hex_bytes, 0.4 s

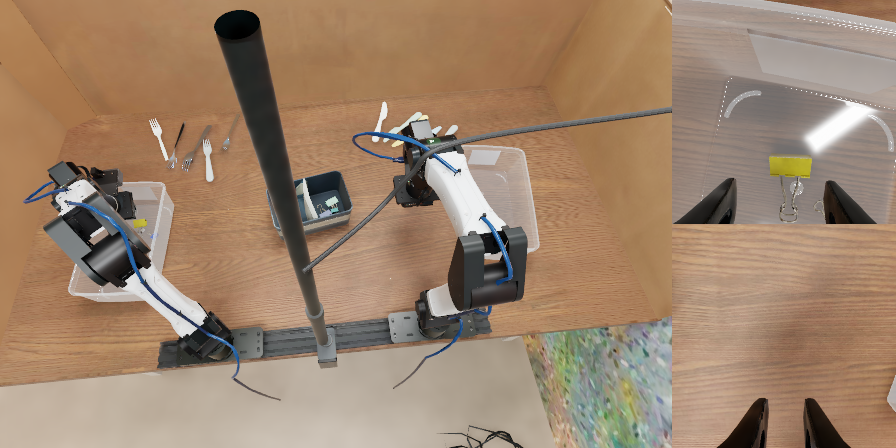R 164 801 474, -1 99 16, 100 0 10, 19. L -579 883 503, -11 91 40, 98 3 20, 44. Camera 965, -2 89 46, 100 2 0

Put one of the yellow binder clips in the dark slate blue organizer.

800800800800800800CA77CC7FC86A80E7F680A846
